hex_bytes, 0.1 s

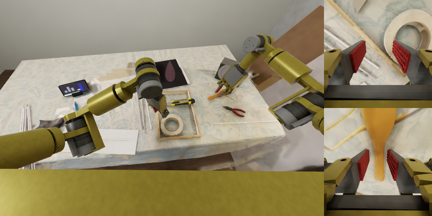R 366 659 547, -20 98 2, 40 11 -91, 32. L -16 604 365, 10 99 13, 76 1 -65, 47. Base. Head 0 55. Camera 684, -1 84 55, 100 1 0

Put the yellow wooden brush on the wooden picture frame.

800800800800800800FFF74A6C97E182C80072964E800800800800800
